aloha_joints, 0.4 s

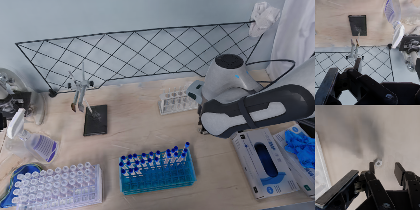R joints -21 16 35 -140 -15 150 -62, 460 -174 40, -3 1 -100, -100 3 3, 38. L joints 4 -63 6 -158 2 126 7, 351 357 402, 50 0 -86, 0 100 0, 88. Camera 135 48 735, 54 -7 -84, -13 -99 0
[0.065, -1.107, 0.103, -2.765, 0.027, 2.196, 0.122, 1.00, -0.368, 0.279, 0.603, -2.438, -0.269, 2.624, -1.084, 0.44]

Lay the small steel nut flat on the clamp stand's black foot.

[0.065, -1.107, 0.103, -2.765, 0.027, 2.196, 0.122, 1.00, -0.320, 0.310, 0.546, -2.438, -0.355, 2.681, -1.004, 0.43]
